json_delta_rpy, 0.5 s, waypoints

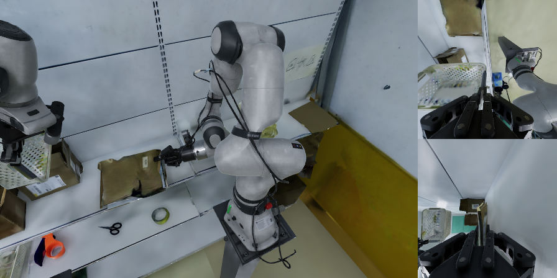R 357 -138 61, 28 94 -21, -3 -21 -98, 23. L 228 216 408, 8 45 -89, -99 11 -3, 10. Camera -307 -83 874, 62 -29 -73, -42 -91 0

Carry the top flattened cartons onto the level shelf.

{"right": {"position": {"x": -0.5, "y": -3.0, "z": -22.2}, "rotation": {"roll": -15.7, "pitch": 1.6, "yaw": 0.1}, "grip": 0.51}, "left": {"position": {"x": -0.1, "y": 0.0, "z": -0.1}, "grip": 0.00}}
